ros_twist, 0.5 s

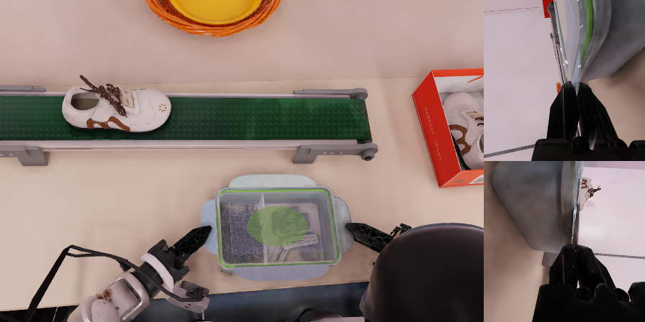R 223 -90 69, 48 87 -10, 5 9 99, 2. L 218 149 75, 66 -74 -16, -3 18 -98, 2. Camera -3 195 852, 40 -13 -91, -4 -99 12

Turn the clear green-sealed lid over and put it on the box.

right_twist: {linear: {x: 0.001, y: -0.001, z: -0.006}, angular: {x: -0.03, y: -0.05, z: 0.00}}
right_gripper: {position: 0.000}
left_twist: {linear: {x: 0.004, y: -0.001, z: -0.012}, angular: {x: -0.02, y: -0.05, z: 0.00}}
left_gripper: {position: 0.000}
